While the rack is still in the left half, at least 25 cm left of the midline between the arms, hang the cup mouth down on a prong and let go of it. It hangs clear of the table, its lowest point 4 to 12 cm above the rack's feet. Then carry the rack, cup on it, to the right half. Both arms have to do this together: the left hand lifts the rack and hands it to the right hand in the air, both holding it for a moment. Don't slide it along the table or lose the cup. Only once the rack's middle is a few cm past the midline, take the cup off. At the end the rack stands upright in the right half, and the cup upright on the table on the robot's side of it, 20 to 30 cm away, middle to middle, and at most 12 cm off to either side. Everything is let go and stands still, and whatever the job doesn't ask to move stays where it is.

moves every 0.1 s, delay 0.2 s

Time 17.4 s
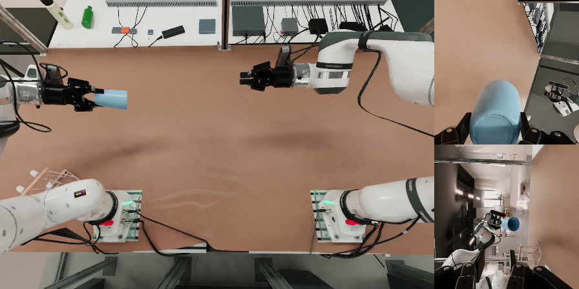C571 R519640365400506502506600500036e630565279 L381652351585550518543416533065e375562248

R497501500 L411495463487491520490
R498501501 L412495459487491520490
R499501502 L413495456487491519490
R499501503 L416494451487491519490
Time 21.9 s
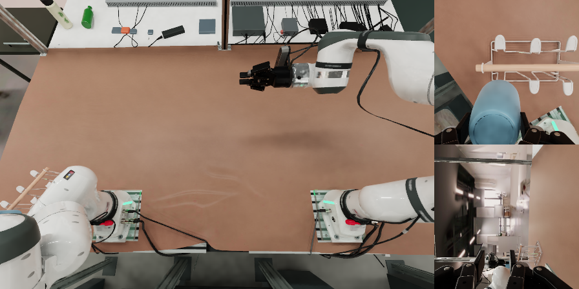C571 R519640365400506501506600499036e630565280 L301668241504600498555499583065e413577223

L499561499498497498490
L498557497497497498490
L499549495497497498490
L499542494497497497490
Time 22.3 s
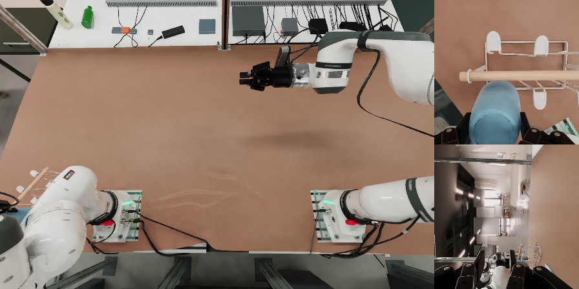C571 R519640365400506501506600499036e630565280 L301684243503600500555499583065e409574223

L499533494497497497490
L499526494497497498490
L499519494498497498490e478490506
L499514495498497498490
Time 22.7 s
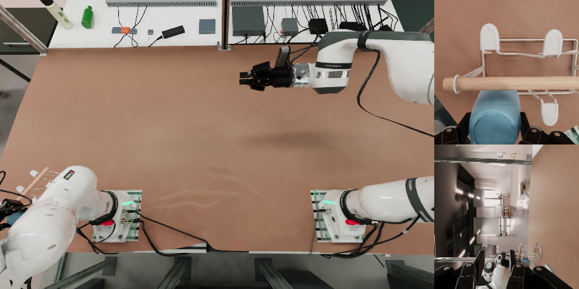C571 R519640365400506501506600499036e630565280 L301693242503600499555499583065e403571225

L500511496498497498490
L499509497498497499490
L499508497498497499490
L499508497498497499490
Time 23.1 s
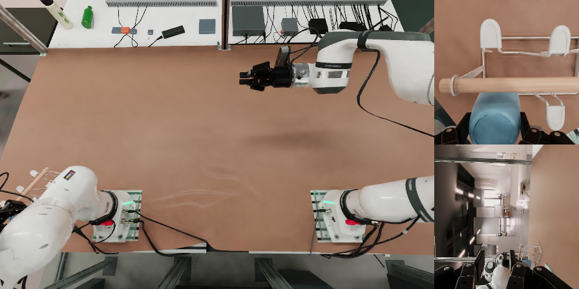C571 R518640365400506501506600500036e630565280 L301695242504600499555499583065e401570226

L500508498498498498490
L500507498
L500504499
L499501499
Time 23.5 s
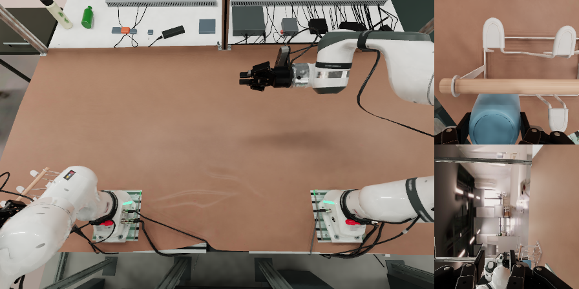C571 R518640365400506501506600500036e630565280 L301696242505600498554500584065e399569226

L498499499
L499498499
L499498499
L499496499501500501514
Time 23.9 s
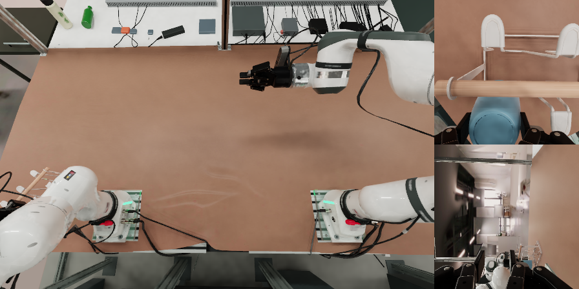C571 R518640365400506501506600500036e630565280 L301697241506600497553500585065e397569227

L499495499501500501509
L499483499501500500509
L500472499501500500505
L502461500
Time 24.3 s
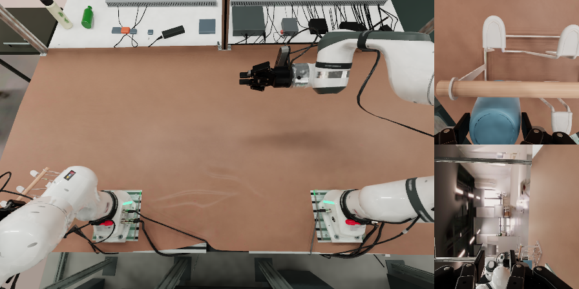C571 R518640365400506501506600500036e630565280 L300697241505600496553500585075e398569227

L504452504
L506456509504492500500
L507463513505484500500
L507475519505466499500
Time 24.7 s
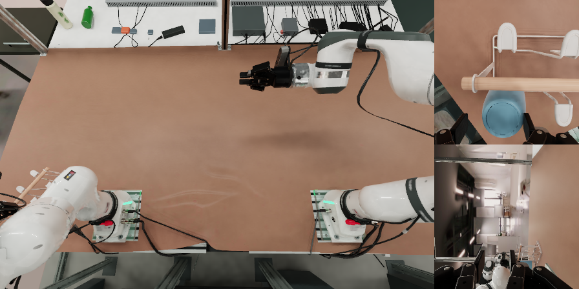C571 R518640365400506501506600500036e630565280 L298688239506600493552503585073e400569227

L505485524505452497500
L502490529505441496500
L499494531504437494500
L496497529503435493500
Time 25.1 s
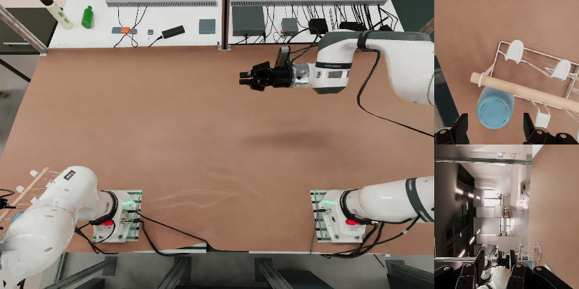C571 R518640365400506501506600500036e630565280 L298683245507600500513499599073e402570227

L494498528503434492500
L493499523502436493500
L493500519503439494500
L496500511503453495500
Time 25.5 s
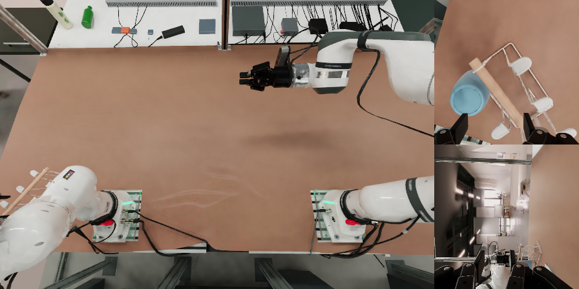C571 R518640365400506501506600500036e630565280 L296682255510599508448498585073e399567232

L498501506503465497500
L500508503503479498500
L501516503503488499500
L502520504503494500500
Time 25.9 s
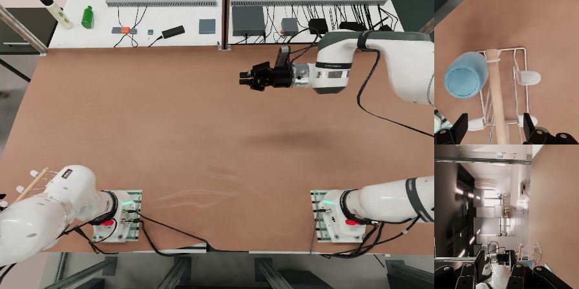C571 R518640365400506501506600500036e630565280 L295683257509599512418501558073e396565236

L504522504503497499500
L504516504503497499500
L503509503503498500500
L502503503504498500500
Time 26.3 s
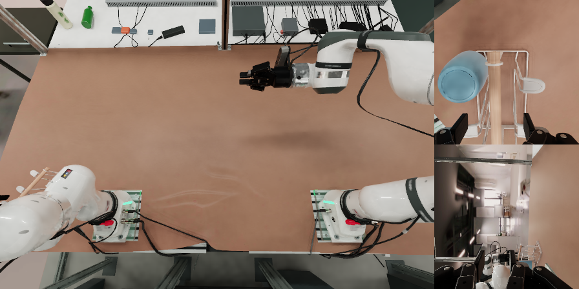C571 R518640365400506501506600500036e630565280 L295689257509599511416502555073e393565238

L503500503504498500500
L503499504504498500500
L503499503504498501500
L503499502503499501500
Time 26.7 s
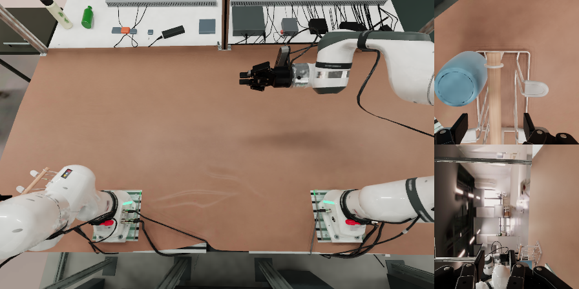C571 R518640365400506501506600500036e630565280 L295690257510599512416502554073e392564238

L503499501
L502498502
L502498502
L501497502
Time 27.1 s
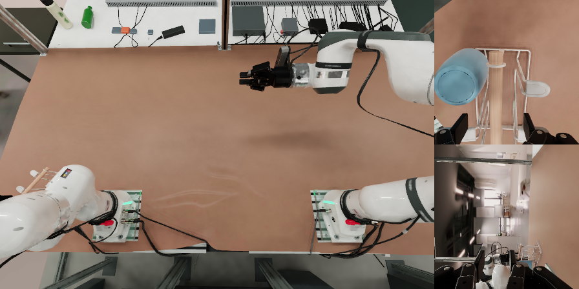C571 R518640365400506501506600500036e630565280 L295690257510598514415501552073e392564239

L501497502
L501497502
L501497501
L501498501
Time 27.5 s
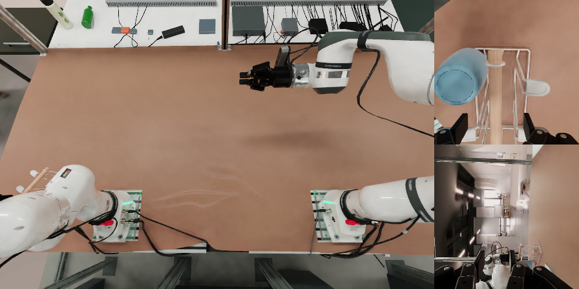C571 R518640365400506501506600500036e630565280 L295690258509599514415500553073e392564239

hold
hold
hold
hold
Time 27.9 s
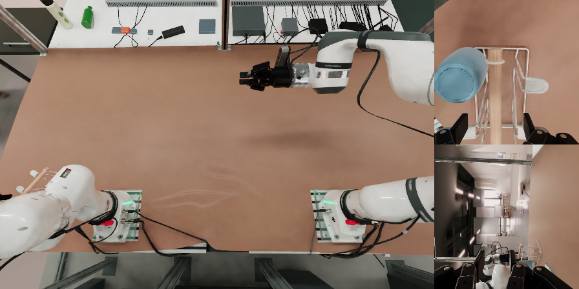C571 R519640365400506501506600500036e630565280 L295689258508599515415499553073e393564238

hold
hold
R500500499500500500513 L500501499500500499460
R500500499500500500513 L500502499500500499460
R500500499500500500512 L500502499500500499460
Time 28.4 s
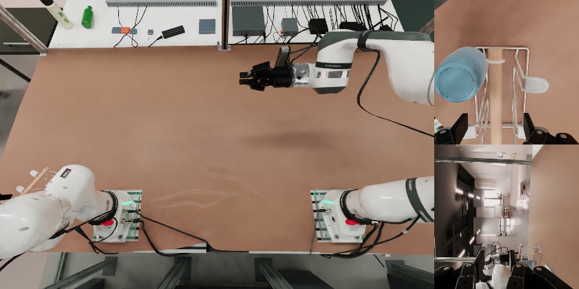C571 R518640365400506501506600500037e630565280 L295689258508599515415499553073e394565238

L500502499500500499460
L500502499500500499461
L500502500500500499467
L500501500500501499481
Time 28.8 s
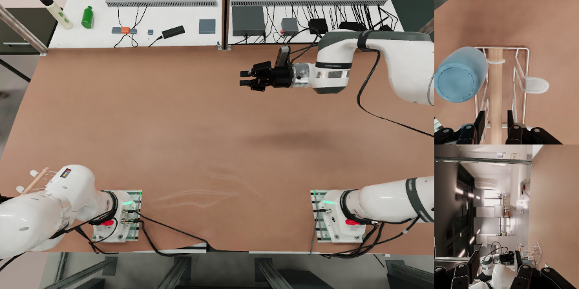C571 R518640365400506501506600500049e630565279 L295689258508599515415499553019e394565238

L500500500500501499484
L500489500500501499484
L500479500500501499484
L500464504
L497450507
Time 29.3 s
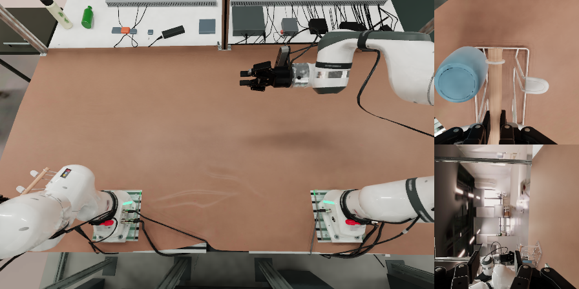C571 R518640365400506501506600500049e630565279 L296689258510598515415500553015e394565238

L495446523500503502490
L496448537500503503490
L501461560500505502490
L506473577500507501490
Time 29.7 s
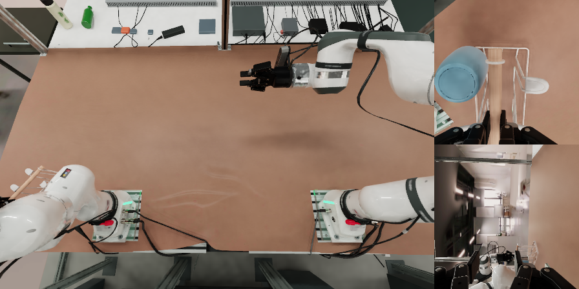C571 R518640365400506501506600500049e630565279 L295679261511598515417501556015e397565238

L515483590499508501490
L521487596499509500490
L530490595499509501490
L536492593499510501490
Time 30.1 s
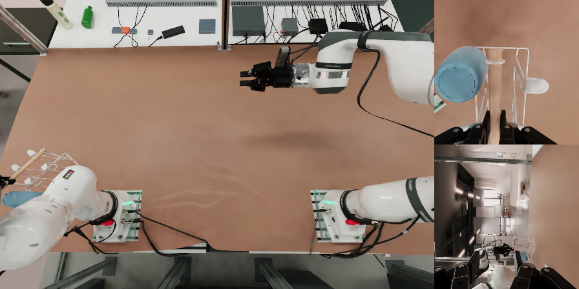C571 R519640365400506501506600500049e630565279 L300674284512598514423500564015e398566237

L544494587500510501490
L551495583500509501490
L559497577500509501490
L565497572500509502490
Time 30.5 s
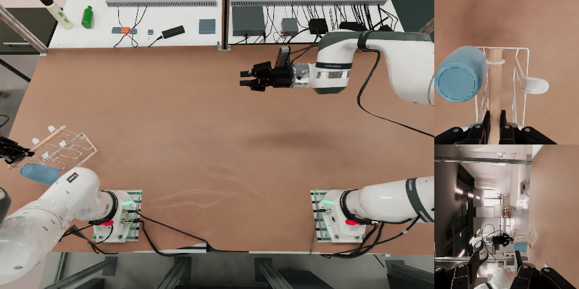C571 R519640365400506501506600500049e630565279 L313673310514598512432501573015e396565237

L572497566500509502490
L576496562500509502490
R500501501502500499500 L580495556501509502490
R500502501505499498500 L583495552501509501490
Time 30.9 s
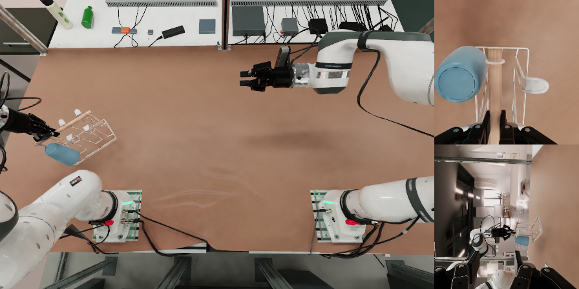C571 R519640365400506501506600500049e630565279 L335673330515598509441501581015e396565236

R499506501513495495500 L586494548502509501490
R498510501521491492500 L588493545502509501490
R497514502529488489500 L590492543502510501490
R496515505534486488500 L592492541501510501490
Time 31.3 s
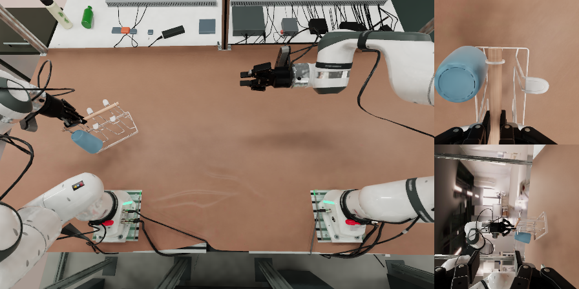C571 R519642364400510499509599510049e630565279 L361674343516598508452501587015e395566235

R494517507536484487500 L595492540501510500490
R493519508537484487500 L597494539501509500490
R493521509537483487500 L599495538500509499490
R492522510537483487500 L601495536500510498490
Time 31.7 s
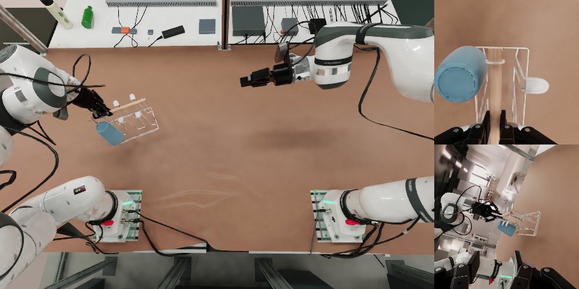C571 R519645364404525492519587546049e629565279 L388673351514599506463499593015e395565235

R493523510537483487500 L603495534500510497490
R493523511537483488500 L605495533500510497490
R493523510537483488500 L606495531500510497490
R493523510537483487500 L606495529500510497490
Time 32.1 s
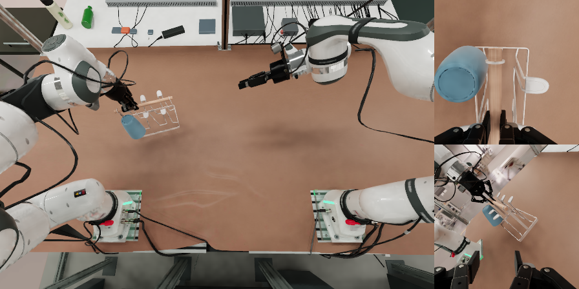C571 R519651365410543490520560578049e628565279 L416673357514599505474499597015e394564243

R493522509536483487500 L605496527500510499490
R493520509535484487500 L605496526500510499490
R494516507530486489500 L606495525499510498490
R495514506525488491500 L608495524499510497490
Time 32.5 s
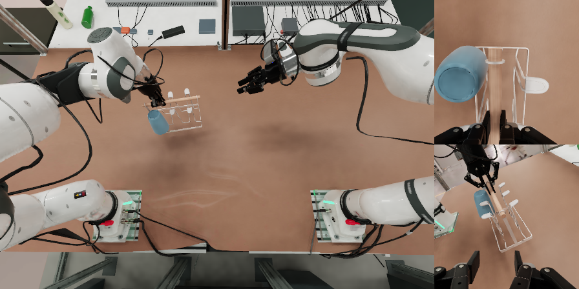C571 R518656366418557496512524596049e626565278 L445673361515599503486499599015e392563257

R496511504516491494500 L602495523499510497490
R499509503510494496500 L597496522499509496490
R498509502505496497500 L580497519499506496490
R496510502503497498500 L563497516498504497490
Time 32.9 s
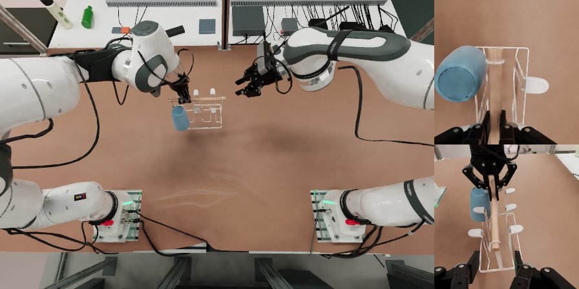C571 R517658368422563502504503600049e625565278 L473673364515599502498498600015e389566276

R485518502501498498500 L540497513
R475527502 L523494512
R464536502 L512492511
R455541504 L507491509
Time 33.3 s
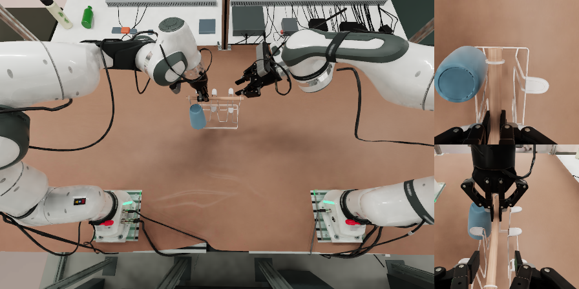C571 R516660367423564503504500600049e624566279 L487674366518598498503502600015e389571290

R457537507 L506491508502499502490
R461531510 L507492506502499502490
R473521511 L507493505
R481512511 L506496503
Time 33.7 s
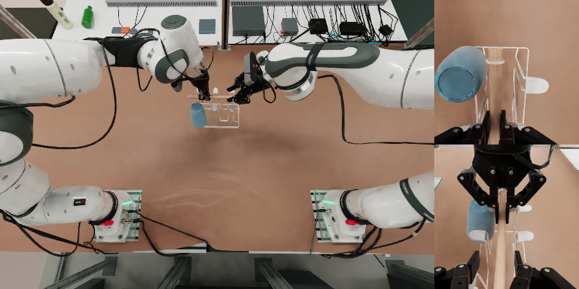C571 R506670365424565502503501600049e621569285 L488673367517599499502501600015e390572291

R488506510 L504500502
R491503508 L501503502
R492503507 L500503501
R492503506
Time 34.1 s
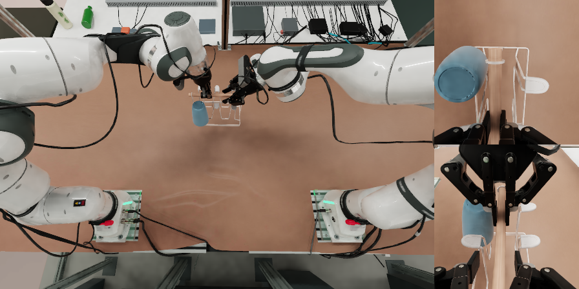C571 R504672367424565502503501600049e619572290 L489672368517599500502500600015e390572292

R493504505
R495504504
R497503503 L500498499
R500501502 L499498499
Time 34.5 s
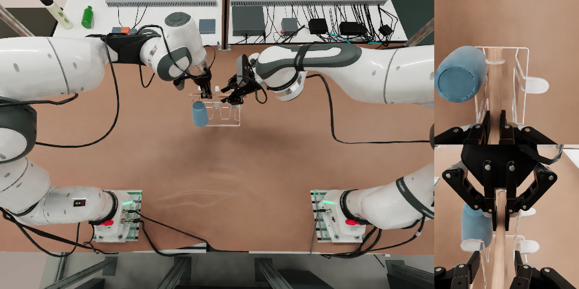C571 R502673368424565501502500600049e618573291 L489673368517599499502501600015e390573293

hold
R502498500
R501498498
R501498497
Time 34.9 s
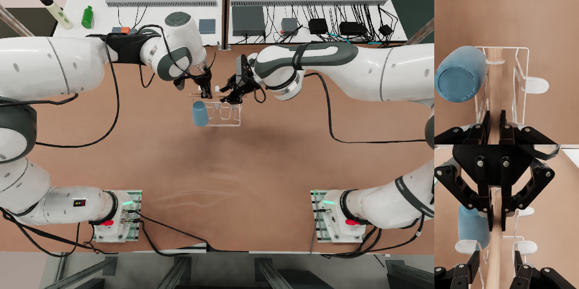C571 R501673369423564501502501600049e618574293 L489673368517599499502501600015e390573293

R501499497
R502499498
R502499498 L498499499
R502499498 L498499500
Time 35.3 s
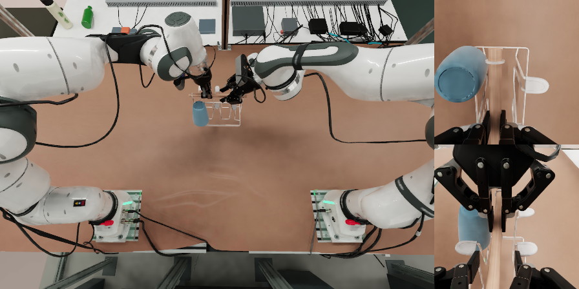C571 R501673369423564501502501600049e618574293 L490672368517599499502500600015e390573293

R502499498 L498499500
R502499498 L498499500
R502499498 L498499500
R502499498 L498499500
R502500498 L498500500
R502501498 L498501499
R502501499 L498502499
L498502499
